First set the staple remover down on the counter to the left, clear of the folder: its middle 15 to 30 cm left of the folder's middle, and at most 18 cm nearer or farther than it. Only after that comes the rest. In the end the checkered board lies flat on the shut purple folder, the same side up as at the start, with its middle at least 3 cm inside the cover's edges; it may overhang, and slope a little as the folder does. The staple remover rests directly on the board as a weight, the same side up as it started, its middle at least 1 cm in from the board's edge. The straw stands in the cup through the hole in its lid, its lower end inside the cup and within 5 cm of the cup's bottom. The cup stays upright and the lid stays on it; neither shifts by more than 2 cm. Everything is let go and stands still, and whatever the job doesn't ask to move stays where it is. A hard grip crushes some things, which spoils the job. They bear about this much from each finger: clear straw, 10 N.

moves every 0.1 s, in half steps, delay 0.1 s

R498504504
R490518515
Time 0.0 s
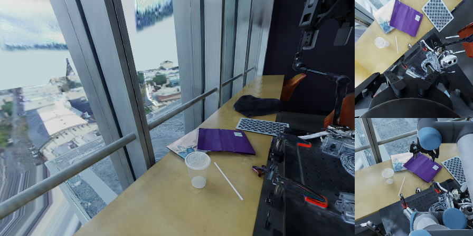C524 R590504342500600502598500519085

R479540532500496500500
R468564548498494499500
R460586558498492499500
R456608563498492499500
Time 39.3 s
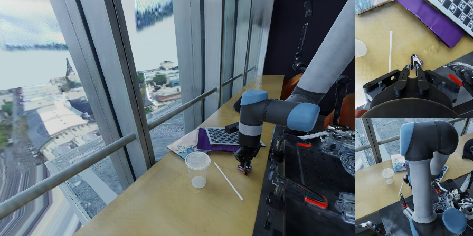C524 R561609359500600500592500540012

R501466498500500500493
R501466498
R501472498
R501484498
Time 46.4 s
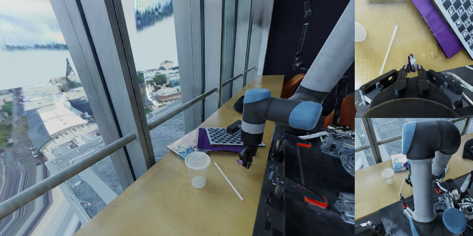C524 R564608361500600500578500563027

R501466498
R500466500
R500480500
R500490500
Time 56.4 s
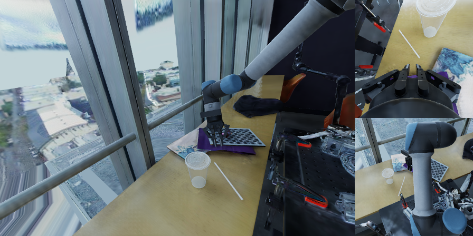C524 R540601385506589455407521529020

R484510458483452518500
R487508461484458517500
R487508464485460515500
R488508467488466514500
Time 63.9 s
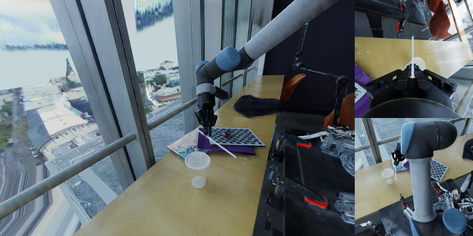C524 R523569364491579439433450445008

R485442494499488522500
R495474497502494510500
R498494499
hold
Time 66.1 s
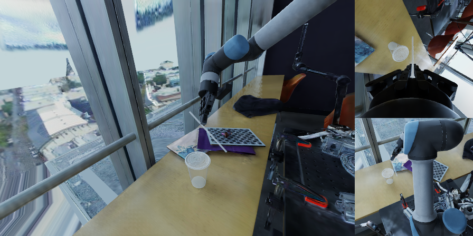C524 R518556362471568433527438426008

R496494498513468548500
R496494498513468548500
R498494499514470546500
R497494501512472545500
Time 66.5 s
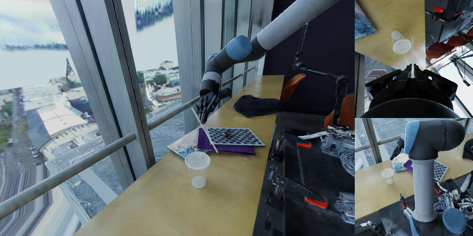C524 R517555361465564432558457431008

R497494501513474541500
R497494501512476538500
R500496500512480533500
R500496500511482531500
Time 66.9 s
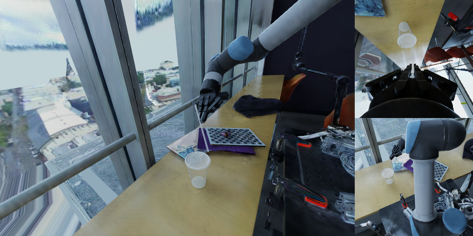C524 R517553361461560431577480439008

R500496500510486528500
R499496502508488523500
R500498500505492516500
R502500501503496508500
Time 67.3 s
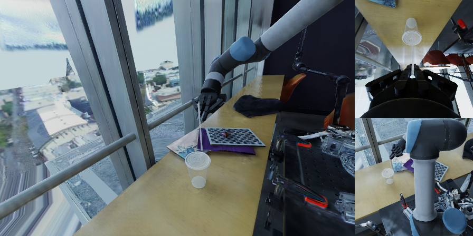C524 R516552361457558430584497446008

hold
hold
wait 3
R494502490
R488502480
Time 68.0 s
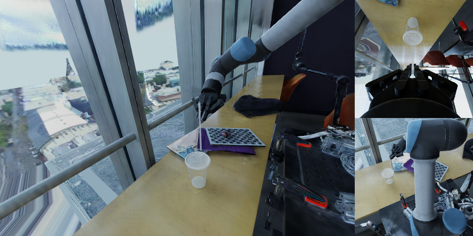C524 R516552361457557430585499447008

R483502473
R486502479
R487502482
R489502483
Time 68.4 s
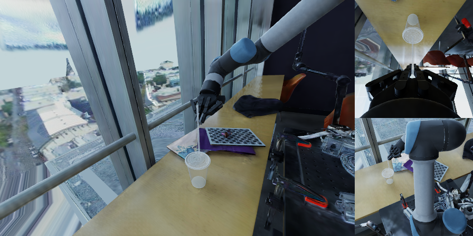C524 R514553358456557430584499446008

R488500480
R490500481
R490500481
R492502485
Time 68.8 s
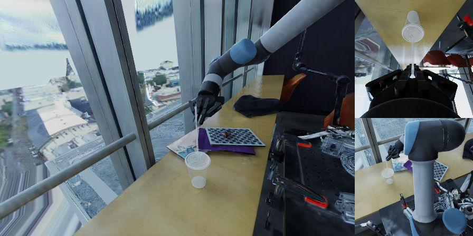C524 R512553355456557430584499446008

R496504491
R497506496
R499508497
R499510497
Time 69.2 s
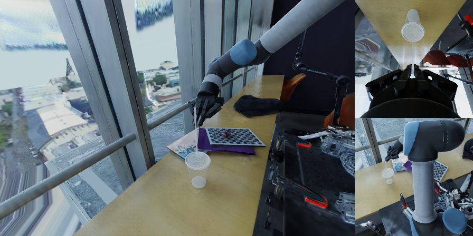C524 R512554354456557431584499446008

R499512497
R499514497
R499512497
R499512497
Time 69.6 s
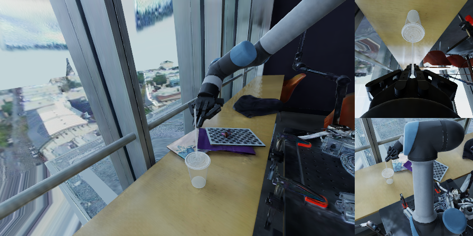C524 R512555354456557431584500446008

R499512497
R499512497
R499512497
R499512497
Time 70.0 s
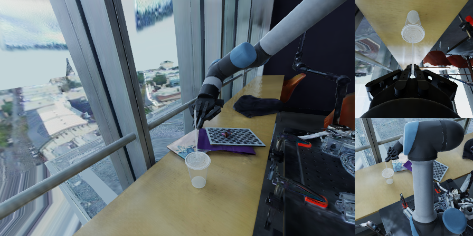C524 R512556354456557431584500446008

R499512497
R500510496
R500510496
R500510496
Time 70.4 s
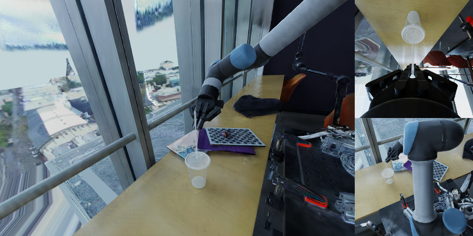C524 R512557354456557431584500446008

R499512497
R499512497
R499512497
R499510497
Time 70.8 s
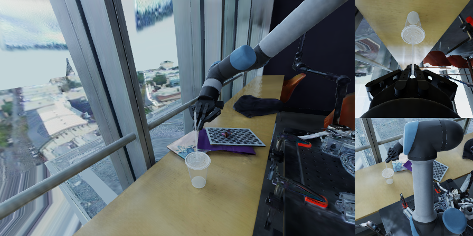C524 R512558354456557431584500446008

R500512496
R500510496
R500508496
R499506497
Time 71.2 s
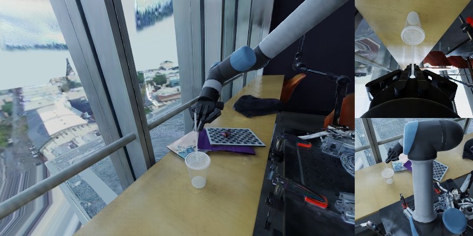C524 R512558354456557431584500446008

R499506497
R499504497
hold
hold
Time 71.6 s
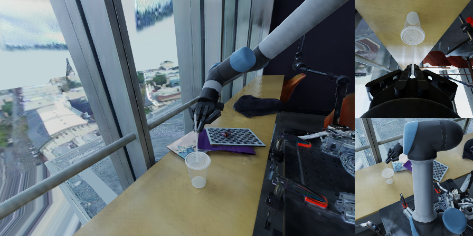C524 R512559353457557430585499447008

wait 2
R500512500
R500524500
R500534500
R500534500
R500534500
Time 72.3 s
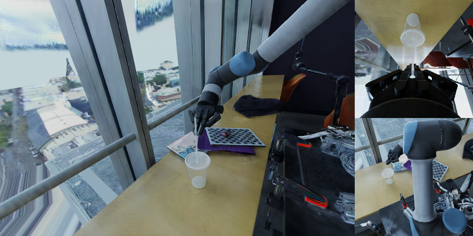C524 R511563354457557430585499447008

R500534500
R501534498
R501532498
R501532498
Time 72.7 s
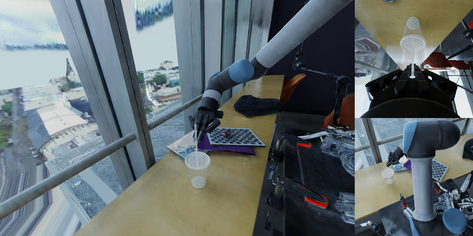C524 R511569354457557430585499447008

R500532500
R501534498
R501534498
R501534498
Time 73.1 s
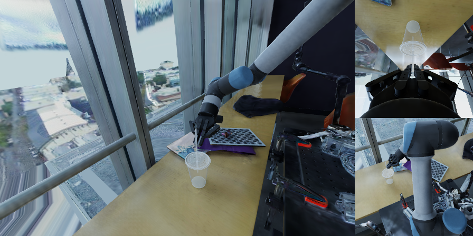C524 R511575354457557430585499447008

R501534498
R501526498
R501526498
R500528500
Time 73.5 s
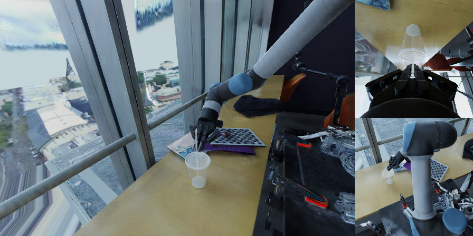C524 R511580354457557430585499447008

R501528498
R501516498500500500532
R501504498500500500532
R500500500500500500530
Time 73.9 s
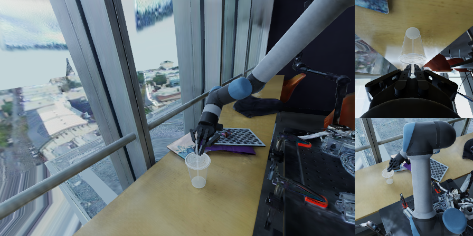C524 R511584353457557430585499447017

R500500500500500500517
hold
hold
hold
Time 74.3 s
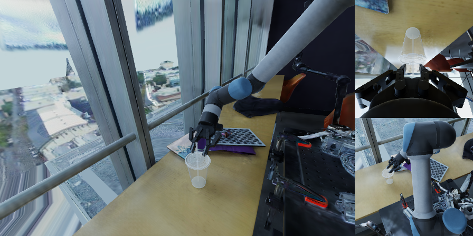C524 R511584353457557430585499447040

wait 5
R507494508
R513490518
R516484526
R515482528
R514478530
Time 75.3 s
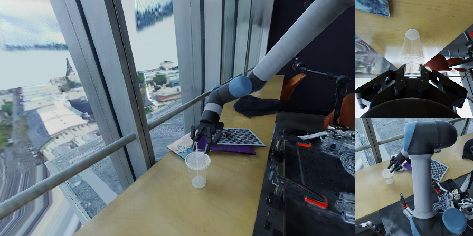C524 R513583356457557430585499447040

R515478531
R515478531
R513480527
R513478527
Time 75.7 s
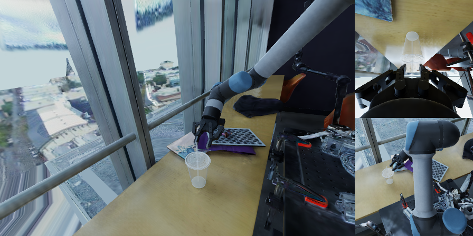C524 R516580360457557430585498447040

R513476527
R515472528
R515472528
R515472528
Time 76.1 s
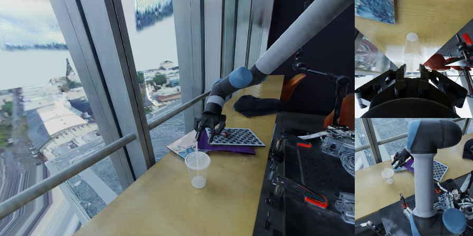C524 R518577364457557430585498447040

R514472530
R512472529
R511476526
R508484515
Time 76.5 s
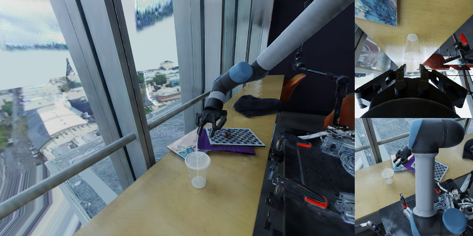C524 R521573368457557430585498447040

R504490509
R502492505
R502492505
R502492505
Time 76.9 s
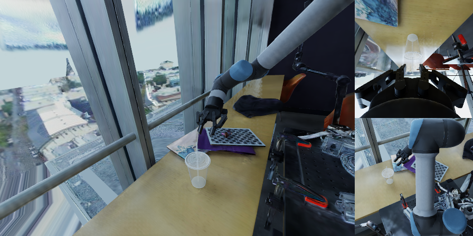C524 R521572369457557430585499447040

R500496504
hold
hold
hold
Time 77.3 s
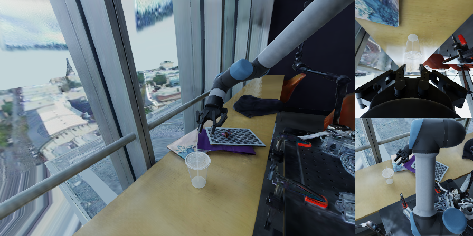C524 R521572369457557430585499447040

hold
hold
hold
hold
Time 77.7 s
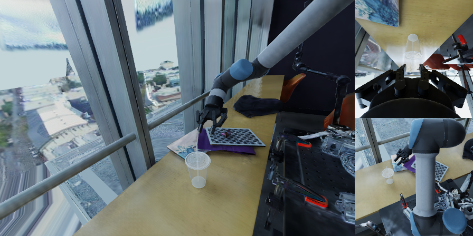C524 R521571369457557430585499447040

hold
hold
hold
hold
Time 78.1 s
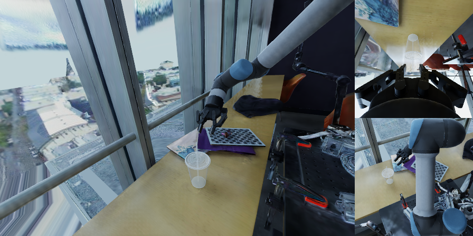C524 R521571369457557430585499447040

hold
hold
hold
hold
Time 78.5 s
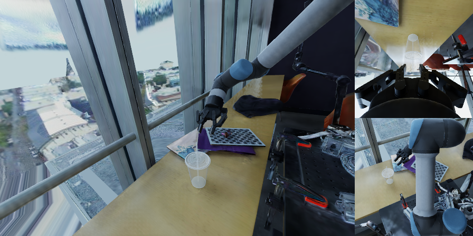C524 R521571369457557430585499447040

done
